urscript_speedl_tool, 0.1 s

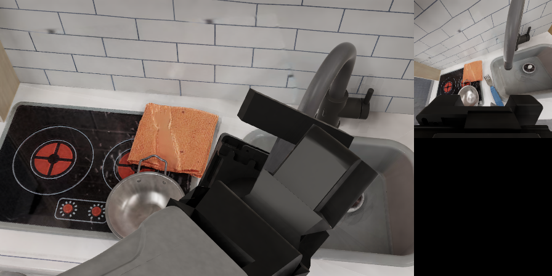R 8 495 233, -9 68 72, 90 36 -23, 34. Camera 586, 0 83 56, 100 0 0

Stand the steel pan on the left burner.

speedl(in_tool([-0.009, -0.028, 0.018, 0.00, -0.03, -0.19]), a=5)
rq_move(138)
